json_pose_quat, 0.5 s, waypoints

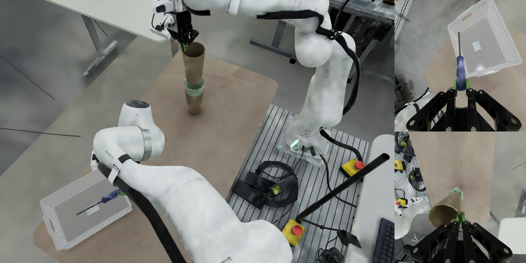R 559 -236 377, -7 1 -100, 99 -9 -7, 4. L 517 288 171, 2 53 -85, 67 -63 -38, 25. Camera 155 420 1056, 24 -45 -86, -88 -47 0
{"right": {"position": [0.559, -0.236, 0.377], "rotation": [0.026, -0.738, -0.674, 0.025], "gripper": 0.004}, "left": {"position": [0.517, 0.288, 0.171], "rotation": [0.252, -0.898, -0.345, -0.107], "gripper": 0.025}}

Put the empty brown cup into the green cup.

{"right": {"rotation": [0.027, -0.738, -0.674, 0.025], "gripper": 0.000}, "left": {"position": [0.572, 0.343, 0.135], "rotation": [0.259, -0.846, -0.454, -0.105], "gripper": 0.000}}
